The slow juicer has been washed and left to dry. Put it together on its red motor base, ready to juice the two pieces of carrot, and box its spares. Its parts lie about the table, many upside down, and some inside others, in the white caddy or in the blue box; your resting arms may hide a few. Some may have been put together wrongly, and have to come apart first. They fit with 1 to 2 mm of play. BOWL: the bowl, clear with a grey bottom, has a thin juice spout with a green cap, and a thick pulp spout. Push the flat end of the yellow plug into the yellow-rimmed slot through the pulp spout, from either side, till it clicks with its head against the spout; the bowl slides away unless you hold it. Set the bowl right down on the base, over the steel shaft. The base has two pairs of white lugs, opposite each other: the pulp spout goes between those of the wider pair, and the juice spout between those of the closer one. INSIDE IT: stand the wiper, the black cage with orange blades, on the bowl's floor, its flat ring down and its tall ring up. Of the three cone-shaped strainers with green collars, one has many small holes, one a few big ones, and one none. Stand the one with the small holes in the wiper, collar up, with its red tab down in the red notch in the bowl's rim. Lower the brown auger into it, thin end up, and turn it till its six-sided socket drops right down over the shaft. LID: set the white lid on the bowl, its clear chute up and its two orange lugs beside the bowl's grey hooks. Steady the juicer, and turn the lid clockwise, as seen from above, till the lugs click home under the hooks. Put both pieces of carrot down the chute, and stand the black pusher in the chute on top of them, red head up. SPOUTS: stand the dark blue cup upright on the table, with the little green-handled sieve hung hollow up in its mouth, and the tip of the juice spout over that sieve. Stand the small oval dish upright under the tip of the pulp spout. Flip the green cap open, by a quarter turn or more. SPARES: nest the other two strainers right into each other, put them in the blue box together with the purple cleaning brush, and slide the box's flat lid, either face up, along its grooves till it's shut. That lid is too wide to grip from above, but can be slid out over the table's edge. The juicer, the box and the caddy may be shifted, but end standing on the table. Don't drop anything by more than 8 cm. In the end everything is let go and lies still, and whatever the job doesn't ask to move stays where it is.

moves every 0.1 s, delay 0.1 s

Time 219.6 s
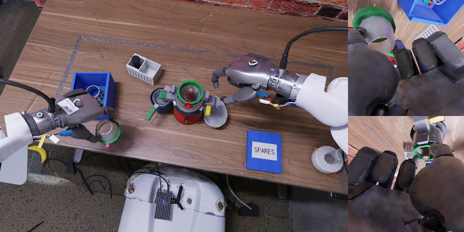C569 R533649326467594502533513407028e605617218 L445666306501600499544500590049e370610207

R532509480500511505508 L476485529501504502490
R533509480500511504508 L478488533501503502490
R534509480500511504500 L480489534500503501490
R520507486500506502500 L487493522
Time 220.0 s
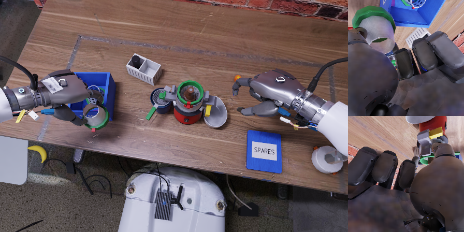C569 R546651319461591509516516403035e610614201 L436661317500600499549501587049e367604218

R521508487500506502500 L488496524501501502490
R527506485501509504500 L489498528500502501490
R533509481500511505500 L485497535e506499534
R521508486499507503500 L489496524e508510521
